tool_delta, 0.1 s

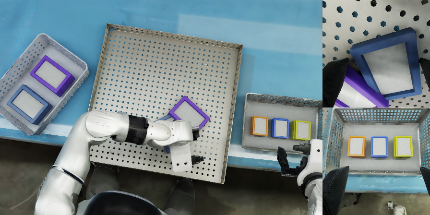R 330 827 54, 4 78 62, 100 3 -9, 85. L 40 944 92, -1 100 1, -99 -1 -13, 83. Camera 966, 0 98 19, 100 0 0

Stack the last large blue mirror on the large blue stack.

R500500500500500500501 L500502503498500500468
